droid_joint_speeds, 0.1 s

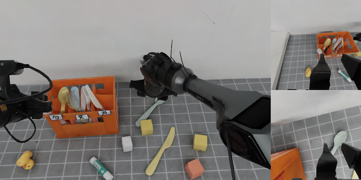R joints 35 147 -126 -15 54 55, 501 -7 48, 37 3 -93, -20 -97 -11, 40. L joints -6 73 -39 12 15 -15, 343 273 229, 71 -5 -70, -7 -100 0, 45. Camera 26 31 621, 66 2 -75, 0 -100 -3

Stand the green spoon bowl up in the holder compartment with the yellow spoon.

[0.17, 0.06, -0.24, -0.10, 0.43, 0.77, 0.60, 0.01, 0.01, -0.02, -0.05, 0.01, 0.06, 0.55]
